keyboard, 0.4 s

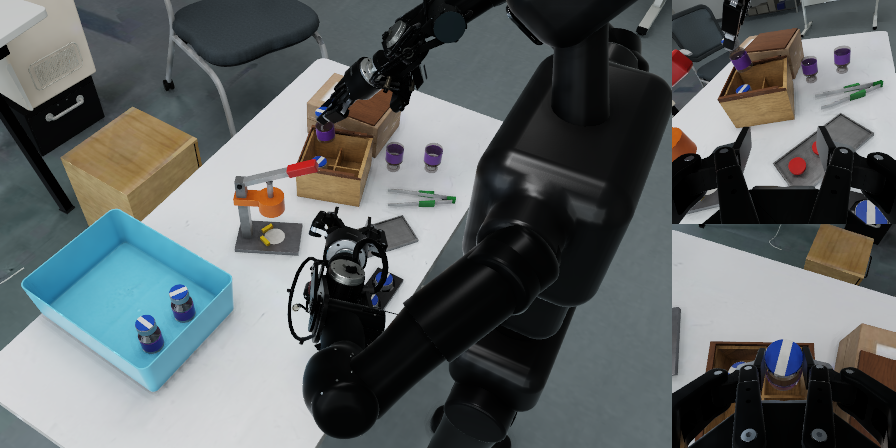R -16 896 1121, -59 79 18, 22 -5 97, 37. L 38 907 824, 10 38 92, 95 24 -20, 61. Camera 1068, 1 75 66, 100 -1 0

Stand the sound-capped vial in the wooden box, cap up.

R> d2 f22 s1 i1 j2 x5
